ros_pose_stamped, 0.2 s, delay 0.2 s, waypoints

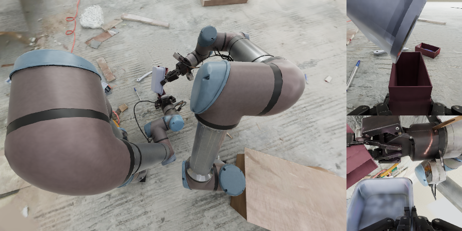R 464 85 228, -59 79 -19, -68 -35 65, 5. L 460 104 60, 76 35 -54, 41 -91 0, 54. Camera 79 -3 754, 34 4 -94, 5 -100 -2
right_pose: {position: {x: 0.4644, y: 0.0850, z: 0.2280}, orientation: {x: -0.524, y: 0.568, z: 0.631, w: 0.066}}
right_gripper: {position: 0.0045}
left_pose: {position: {x: 0.4604, y: 0.1043, z: 0.0604}, orientation: {x: -0.858, y: -0.186, z: -0.468, w: 0.103}}
left_gripper: {position: 0.0536}

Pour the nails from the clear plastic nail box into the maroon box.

right_pose: {position: {x: 0.4680, y: 0.0784, z: 0.2248}, orientation: {x: -0.518, y: 0.552, z: 0.649, w: 0.078}}
right_gripper: {position: 0.0005}
left_pose: {position: {x: 0.4602, y: 0.1041, z: 0.0603}, orientation: {x: -0.859, y: -0.184, z: -0.468, w: 0.101}}
left_gripper: {position: 0.0136}
